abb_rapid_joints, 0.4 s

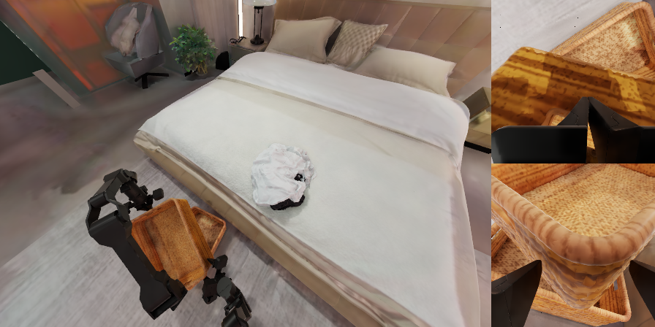R joints 71 158 59 73 -21 -40, 100 236 307, -7 91 -40, 85 27 46, 73. L joints 71 143 112 -76 -3 4, 122 631 411, -14 -27 -95, 92 -40 -2, 0. Camera 238 92 1154, 45 34 -82, 59 -81 -1
T_ROB_R: MoveAbsJ [71.3,157.8,58.9,73.3,-21.2,-39.8], vmax, fine, tool0;
T_ROB_R: g_MoveTo 72.7;
T_ROB_L: MoveAbsJ [71.3,143.0,112.0,-76.4,-2.8,3.9], vmax, fine, tool0;
T_ROB_L: g_MoveTo 0.0;

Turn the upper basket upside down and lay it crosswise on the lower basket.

T_ROB_R: MoveAbsJ [71.2,155.4,59.3,74.1,-21.3,-43.4], vmax, fine, tool0;
T_ROB_R: g_MoveTo 67.8;
T_ROB_L: MoveAbsJ [71.8,139.9,111.6,-78.3,-2.2,3.4], vmax, fine, tool0;
